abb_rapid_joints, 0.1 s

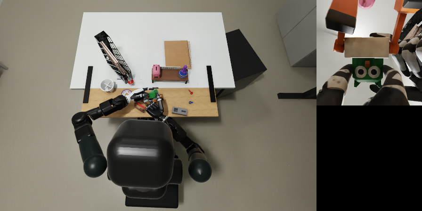R joints -17 -13 41 -16 149 -6 -15, 426 7 173, 88 31 37, -12 88 -45, 46, tips 9 38 211, 15 97 203, -3 55 138, -25 64 135, -47 75 136. L joints -48 40 -64 -1 -78 7 8, 445 16 171, 15 -89 44, 68 -23 -70, 89, tips 2 22 171, 12 155 184, 25 88 133, 47 96 126, 69 107 120. Camera 31 -35 1120, 32 0 -95, 4 -100 1
T_ROB_R: MoveAbsJ [-17.4,-13.2,41.3,-16.3,148.6,-6.5,-14.9], vmax, fine, tool0;
T_ROB_R: g_MoveTo 45.7;
T_ROB_R: Set_thumb [9.2,38.0,210.9];
T_ROB_R: Set_index [14.8,96.6,203.5];
T_ROB_R: Set_middle [-2.5,54.6,137.7];
T_ROB_R: Set_ring [-25.3,63.6,135.3];
T_ROB_R: Set_little [-47.3,75.0,135.5];
T_ROB_L: MoveAbsJ [-48.4,40.0,-63.6,-1.3,-78.4,7.1,8.1], vmax, fine, tool0;
T_ROB_L: g_MoveTo 89.1;
T_ROB_L: Set_thumb [2.4,21.6,171.1];
T_ROB_L: Set_index [12.0,154.8,183.6];
T_ROB_L: Set_middle [25.2,88.3,133.3];
T_ROB_L: Set_ring [47.0,95.6,126.1];
T_ROB_L: Set_little [68.8,106.5,120.3];

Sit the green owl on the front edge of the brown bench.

T_ROB_R: MoveAbsJ [-17.3,-13.4,40.9,-16.9,148.9,-6.8,-15.1], vmax, fine, tool0;
T_ROB_R: g_MoveTo 0.0;
T_ROB_R: Set_index [14.8,96.4,203.4];
T_ROB_L: MoveAbsJ [-52.1,43.8,-61.3,-3.9,-82.5,10.5,9.7], vmax, fine, tool0;
T_ROB_L: g_MoveTo 94.8;
T_ROB_L: Set_thumb [2.4,21.8,171.3];
T_ROB_L: Set_index [12.1,154.6,183.7];
